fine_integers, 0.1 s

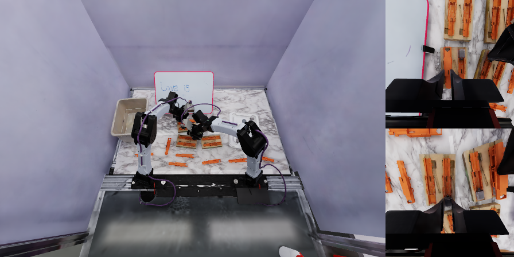R 285 31 43, 7 56 -83, 99 -14 -1, 19. L 413 84 59, 6 -70 -71, -99 -11 3, 18. Camera -169 40 957, 49 0 -87, -1 -100 0
28507,3098,4350,-20206,-17537,-6168,1896,41339,8428,5922,18771,-16565,7464,1774

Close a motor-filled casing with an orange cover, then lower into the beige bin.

28415,3086,4085,-20194,-17574,-6080,0,41486,8568,5647,18812,-16565,7522,0
